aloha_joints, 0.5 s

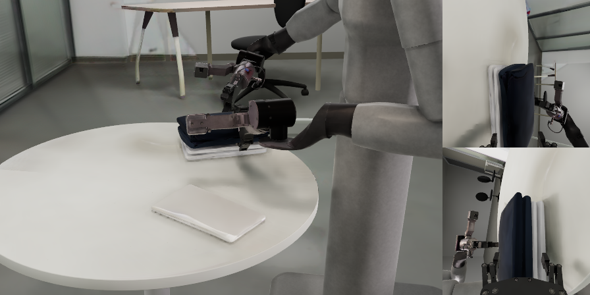R joints 25 50 -47 -45 64 42 80, 382 -274 82, 18 94 -30, 16 -33 -93, 71. L joints 19 8 18 -107 -87 45 20, 306 -58 100, 39 -81 -43, 18 -39 90, 71. Camera 136 1137 545, 16 -91 -38, -98 -18 0
[0.338, 0.137, 0.321, -1.871, -1.522, 0.785, 0.357, 1.00, 0.433, 0.871, -0.827, -0.777, 1.116, 0.734, 1.388, 1.00]

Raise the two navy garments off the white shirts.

[0.320, 0.162, 0.337, -1.846, -1.548, 0.771, 0.338, 1.00, 0.563, 0.897, -1.133, -0.731, 1.304, 0.662, 1.390, 1.00]
